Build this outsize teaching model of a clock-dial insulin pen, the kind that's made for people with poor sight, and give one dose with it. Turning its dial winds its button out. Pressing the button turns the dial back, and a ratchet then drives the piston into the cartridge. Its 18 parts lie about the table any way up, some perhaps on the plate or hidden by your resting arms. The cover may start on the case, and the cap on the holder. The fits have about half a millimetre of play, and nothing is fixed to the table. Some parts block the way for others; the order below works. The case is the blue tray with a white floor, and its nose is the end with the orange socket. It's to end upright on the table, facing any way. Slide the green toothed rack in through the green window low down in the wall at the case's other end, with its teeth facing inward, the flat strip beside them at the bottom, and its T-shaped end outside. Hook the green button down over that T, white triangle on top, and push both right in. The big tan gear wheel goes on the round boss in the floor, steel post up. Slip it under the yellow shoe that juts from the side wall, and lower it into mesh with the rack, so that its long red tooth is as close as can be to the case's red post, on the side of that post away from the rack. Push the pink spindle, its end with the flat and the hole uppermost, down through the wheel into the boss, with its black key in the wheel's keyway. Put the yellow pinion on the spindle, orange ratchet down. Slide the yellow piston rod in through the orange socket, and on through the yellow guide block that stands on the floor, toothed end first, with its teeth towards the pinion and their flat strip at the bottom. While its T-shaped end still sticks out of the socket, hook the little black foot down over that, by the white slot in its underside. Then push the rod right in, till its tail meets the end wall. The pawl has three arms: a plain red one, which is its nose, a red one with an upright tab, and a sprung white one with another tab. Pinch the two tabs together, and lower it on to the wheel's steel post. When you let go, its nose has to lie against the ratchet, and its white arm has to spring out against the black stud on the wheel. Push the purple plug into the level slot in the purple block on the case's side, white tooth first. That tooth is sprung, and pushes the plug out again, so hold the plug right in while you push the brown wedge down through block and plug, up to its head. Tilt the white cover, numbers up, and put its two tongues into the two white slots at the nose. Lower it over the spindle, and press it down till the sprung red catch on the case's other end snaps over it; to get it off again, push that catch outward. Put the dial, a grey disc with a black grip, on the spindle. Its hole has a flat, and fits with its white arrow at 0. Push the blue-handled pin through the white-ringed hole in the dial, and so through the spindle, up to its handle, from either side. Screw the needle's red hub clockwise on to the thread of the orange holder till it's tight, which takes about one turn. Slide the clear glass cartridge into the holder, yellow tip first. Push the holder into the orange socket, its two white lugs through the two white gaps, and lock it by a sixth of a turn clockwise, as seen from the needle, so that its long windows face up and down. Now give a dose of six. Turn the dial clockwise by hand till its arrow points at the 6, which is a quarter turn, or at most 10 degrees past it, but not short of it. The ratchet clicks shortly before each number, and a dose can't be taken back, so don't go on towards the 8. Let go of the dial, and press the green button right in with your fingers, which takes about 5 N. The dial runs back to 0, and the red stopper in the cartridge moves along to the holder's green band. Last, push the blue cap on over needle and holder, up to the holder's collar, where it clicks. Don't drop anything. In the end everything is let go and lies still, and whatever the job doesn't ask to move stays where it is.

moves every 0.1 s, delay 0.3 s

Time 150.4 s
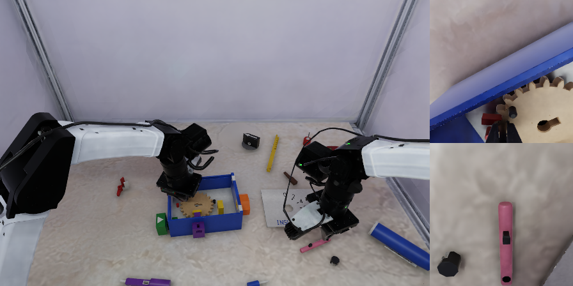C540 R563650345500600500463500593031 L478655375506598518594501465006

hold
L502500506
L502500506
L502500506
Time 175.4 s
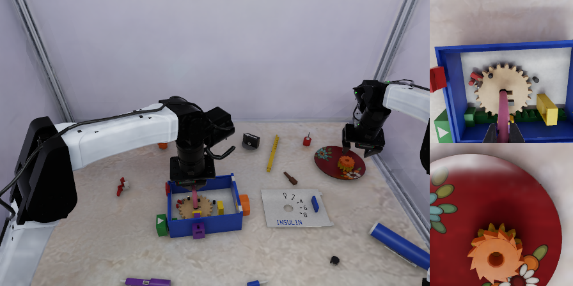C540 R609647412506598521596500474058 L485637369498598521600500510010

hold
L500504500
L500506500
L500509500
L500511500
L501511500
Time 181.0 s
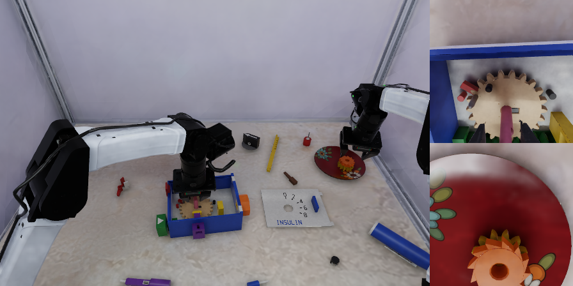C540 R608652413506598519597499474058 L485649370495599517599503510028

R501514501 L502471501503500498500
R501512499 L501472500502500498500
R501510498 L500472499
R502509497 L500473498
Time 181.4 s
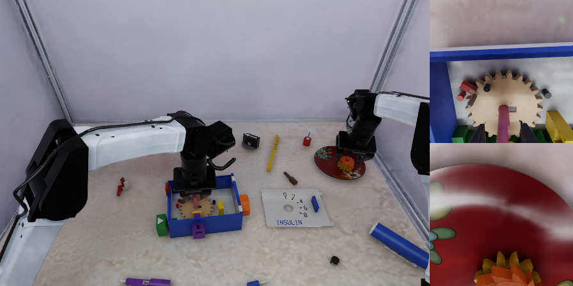C540 R608657416506598520597500474058 L486648371496598517599502510028

R502509496498502499500 L499474497
R502510496498502499500 L499475497
R502510496498502499500 L499475497
R502509496498502499500 L499478497
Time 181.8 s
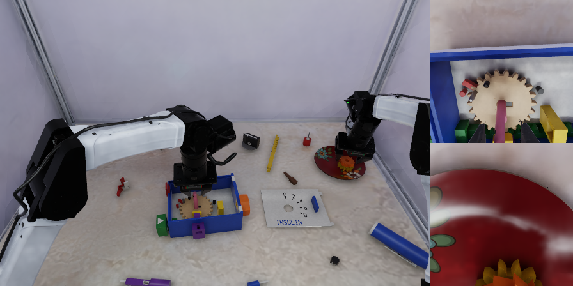C540 R608658416506598521597500474058 L486644371497598518599502510028

R502508496498502499500 L499482497
R502507495498502499500 L500483497
R502507495498502499500 L500484498
R502507495498502499500 L501484498
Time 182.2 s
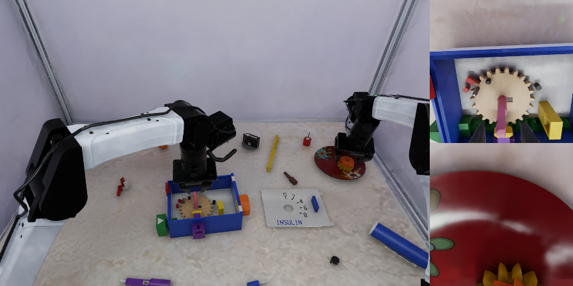C540 R608659417506598521596500474058 L486641371496598518599502510028

R502506495 L501484498
R502504497498501499494 L501485499
R501501499499501499494 L500487499
R501500500500500499488 L500489500
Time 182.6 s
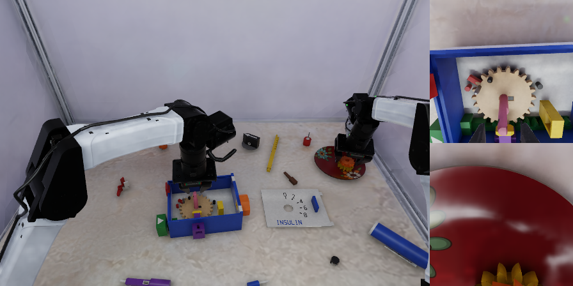C540 R608660416506598520596500473058 L486641371496598517599502510028

R501498500500500500488 L500492500
R500498500500500500488 L500496500
R500498500500500500488 L500501500
R500497500500500500494 L500503500
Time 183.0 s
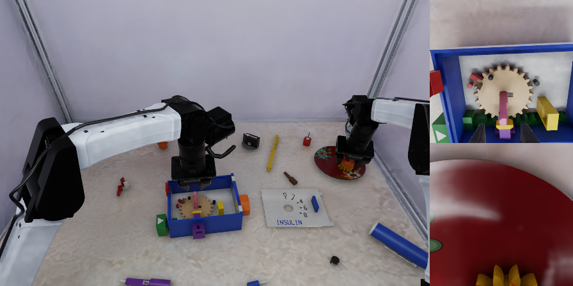C540 R608661415507598519596499472049 L486638371497598518599501510028

R500497500500500500494 L500503500
R500497500500500500494 L500503500
R500498500500500500504 L500503500
R500498500 L499503500
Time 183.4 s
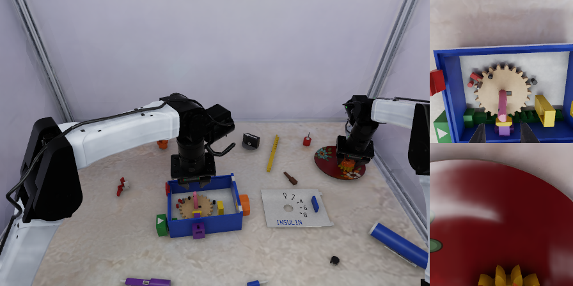C540 R608661415507598519596499472047 L486637371498598519599500510028

R500498500 L499503500
R500498500 L499503500
R500498501 L499503499
R500497502 L499503499
R500497502 L499503499
R500497502 L499503499
R500498502 L499502500
R500498503 L499502499
R500498503 L499502499
R500498503 L500502500
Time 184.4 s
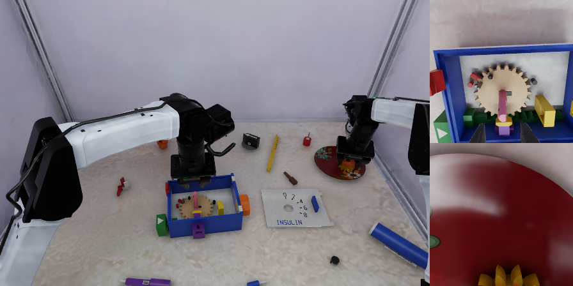C540 R608661415507598518596499472047 L486637371498598519599500510028

R500499502 L500502500
L500502500
L500502500
R500480501 L496484507499498494508
R499460500 L493466513498495487508
R485457500503498505500 L492455517497494482512
R470462496504497510500 L492443520498494478508
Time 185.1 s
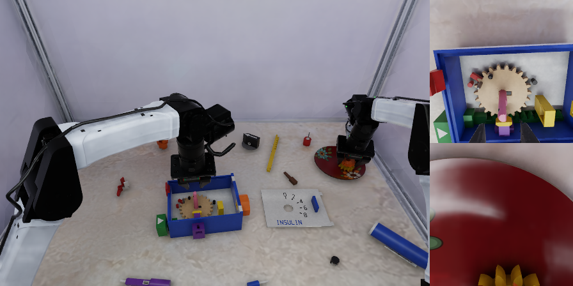C540 R608661415507598518596499472047 L486637371498598519599500510029

R458472490505495514500 L495439517499495478505
R448473490506494517500 L498440512499497478508
R445474491507494519500 L499444509497498479508
R447475495508495519500 L498449507497498480505
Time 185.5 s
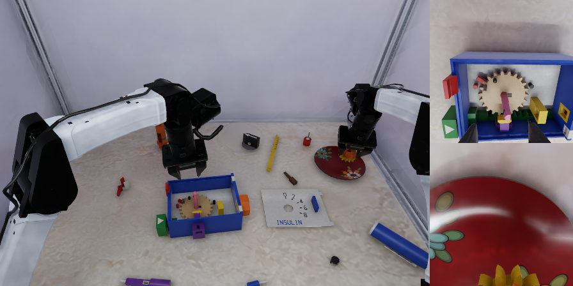C540 R606652417505598522596501472047 L482630376507599516598490518042

R448476497509495519500 L496453509497497480506
R447476497510495520500 L496461508496497480506
R448475498510495520500 L498465507496497481505
R447473498511495521500 L499467509497497480505
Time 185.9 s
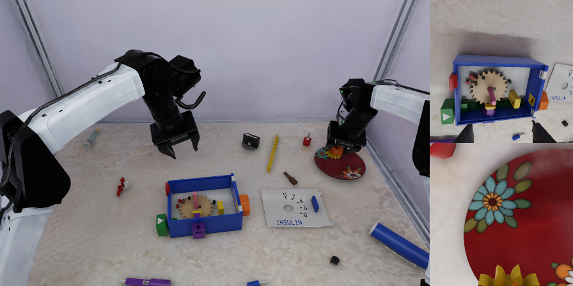C540 R592646415490596526596516477047 L480615381523596516593473524050

R446471500511495521500 L500467510498496479505
R447472499511495520500 L501471510498495479500
R446470499511494521500 L501471512499494478500
R445470498511494521500 L502470513500494477500
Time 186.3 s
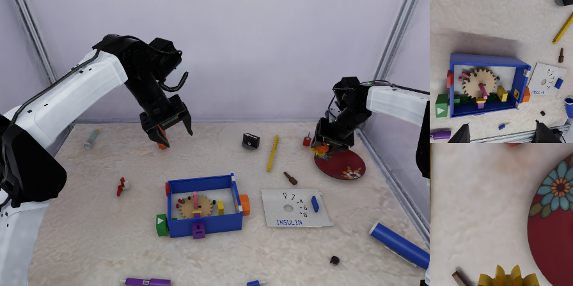C540 R580642414475592531593531482047 L477608385535593513588462530057

R448470498511494521500 L503471514501494477500
R447469498511494521500 L503473516501494476500
R446468498512494522500 L503474517501494476500
R448467498511494522500 L504474516502495476500
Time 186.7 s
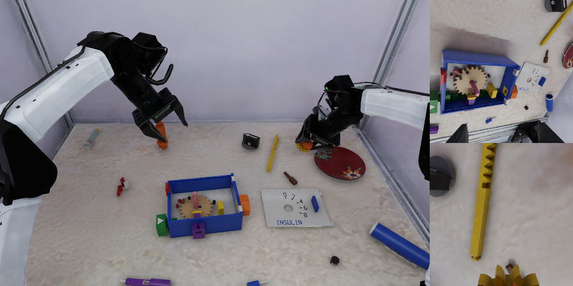C540 R566638414461585537588546488047 L475605388546588512579453539059

R447466497512493522500 L504473518503495476500
R447463497512493522500 L504474517503495475500
R449464497512493522500 L503473518504495476500
R448462496513493522500 L502474519504495475500
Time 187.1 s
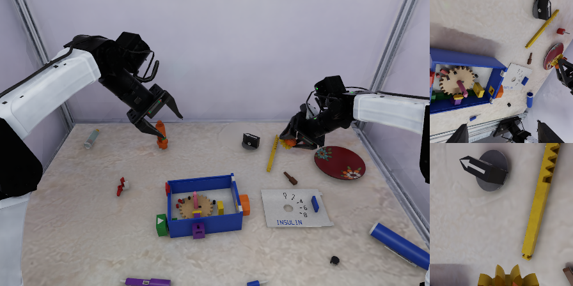C540 R553634414448575540580559494047 L472605392558581513568444547059

R447461496513493522500 L502472520504496475500
R450461495513493522500 L502473519504497475500
R449459495514493522500 L501472520505498475500
R449460495514492522500 L500472519505499475500
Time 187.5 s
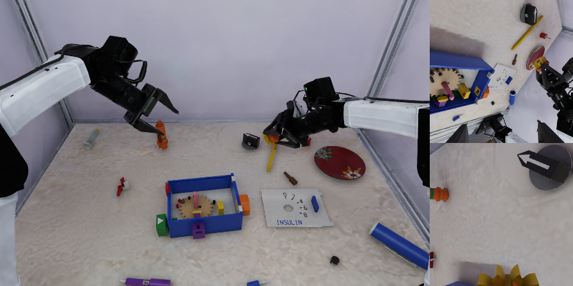C540 R539630414436563543570571501047 L471605396568571516554436554059

R452462495513493521500 L499471518505500475500
R451464494513492521500 L498469519505501475500
R451470494511492521500 L497469519506501474500
R453478493510492520500 L497469518506502475500
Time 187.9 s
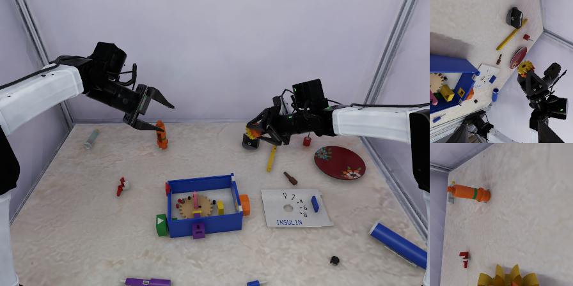C540 R525622414425548546558581510047 L469605401578560520539430559059

R452483493509492519500 L500473511506503480500
R452481494510492520500 L503472505507504486500
R454476494511493519500 L505475501507505490500
R453468496513493521500 L505480499506505492500
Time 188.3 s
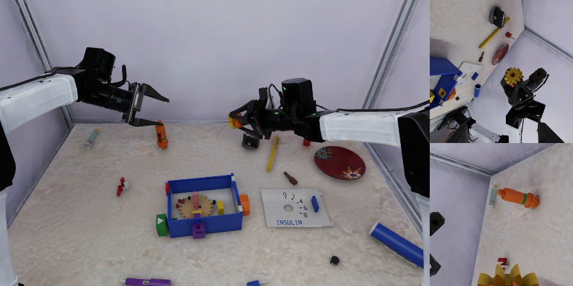C540 R512614413417530546543588520047 L466604407586546523524425562059

R454461496514493521500 L504482498505504493500
R457458497515494521500 L503484498505504494500
R470465497513496516500 L502486498504503495500
R476471496511496514500 L501489498503502497500
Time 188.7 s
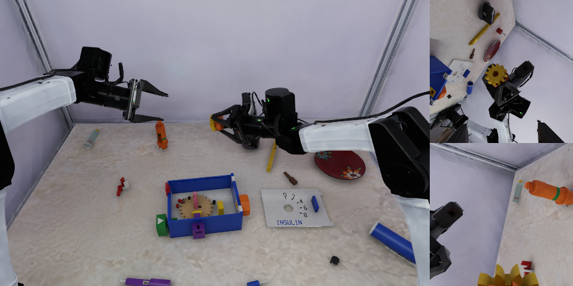C540 R498614412411516543529593525047 L466601409589540523519422560059

R480475497510497512500 L499492499502501498500
R481476498510498512500 L498495499
R481479496509498511500 L498497499
R484482495508498509500 L499498499
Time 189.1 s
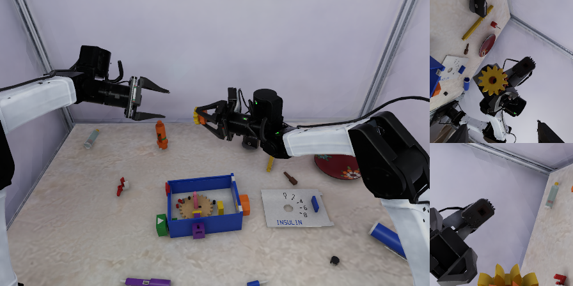C540 R488608411408502540515593532047 L468599409591535522517420557059

R487483495507498508500
R489483496507498508500
R490484497507498508500 L500503501
R489485496507498507500 L500502500
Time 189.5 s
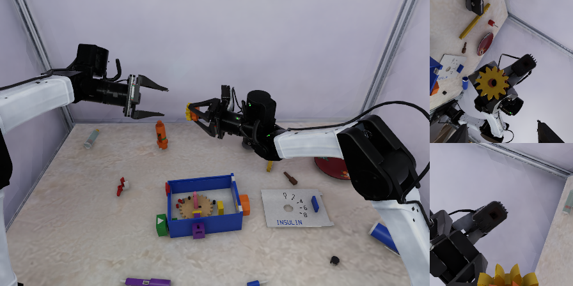C540 R483605412408494538509593535047 L467597408591534522517419556059

R490487495507499506500 L500502500
R492488495506499505500 L500502501
R495489495506499505500 L500502500
R497489496506499504500 L500502500
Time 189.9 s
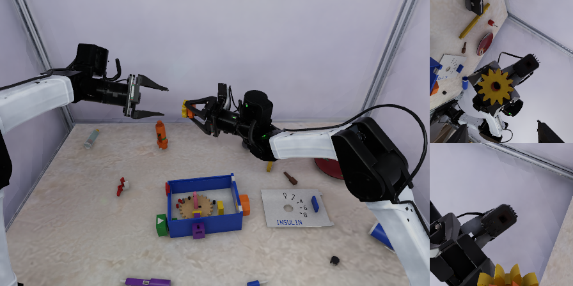C540 R481603412408489537505593537047 L467597408591534522517419556059

R498491497506499504500 L500502500
R498491497505499503500 L500502500
R498492497505499503500 L500502500
R499494497504499502500 L500502501
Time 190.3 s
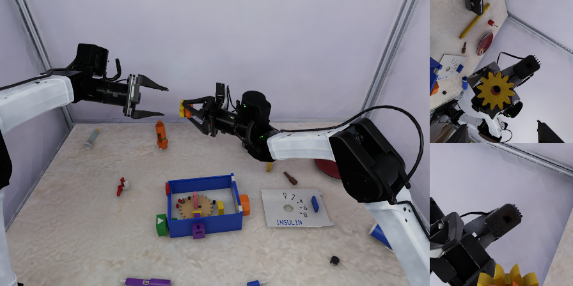C540 R480602411408488537503592538047 L467597408591534522517419556059

R499495497503499501500 L500502501
R499498498
hold
R499502499
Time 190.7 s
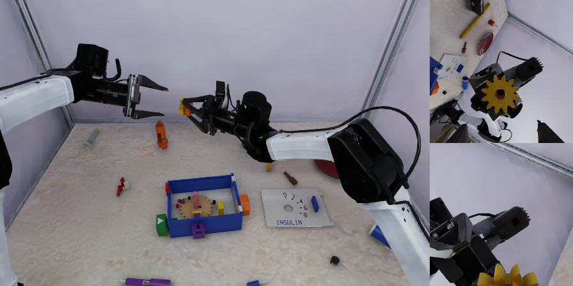C540 R479601411408484536500591541047 L467597408591534522517419556059

R500502499
R500502499
R500502499
R500502500
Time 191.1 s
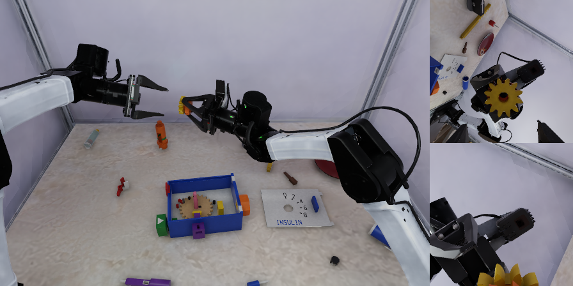C540 R479600411408483536500591542047 L467597408591534522517419557059

R500502500
R500502500
R500502500
R500502500 L510503503
